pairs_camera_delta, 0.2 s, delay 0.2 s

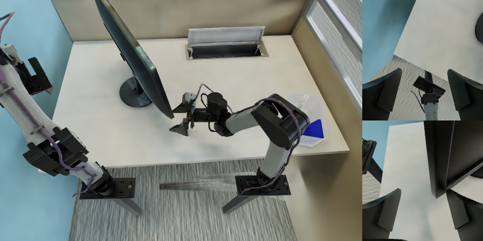R -32 -3 874, -99 -1 15, 9 -84 54, 87. L -468 -76 663, -29 6 95, 84 -46 29, 87. Camera 870, 2 -51 -86

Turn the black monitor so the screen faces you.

R: position x=-31 y=+28 z=-18 rotation rx=-0.1 ry=+0.6 rz=+0.5 | L: position x=+0 y=+0 z=+0
